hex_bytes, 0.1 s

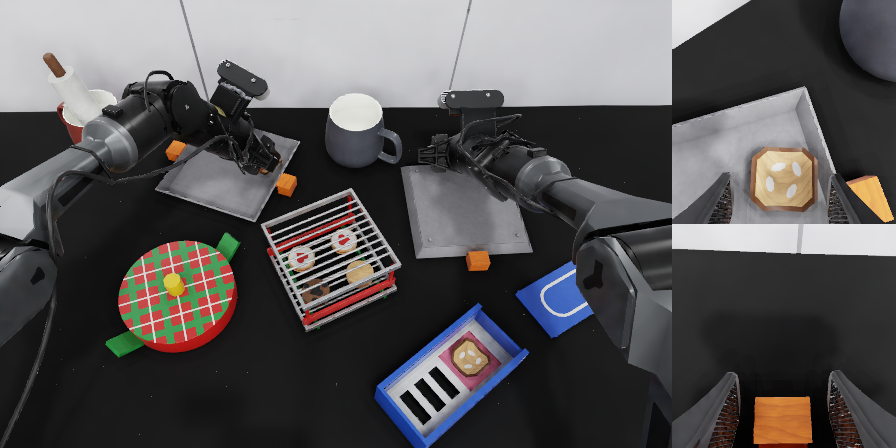R 185 608 553, -5 67 74, 100 0 6, 44. L -114 580 522, 35 82 45, 78 1 -63, 49. Camera 628, 0 83 56, 100 0 0

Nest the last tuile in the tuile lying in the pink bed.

8008008008008008008C47F37FF82D800800800818
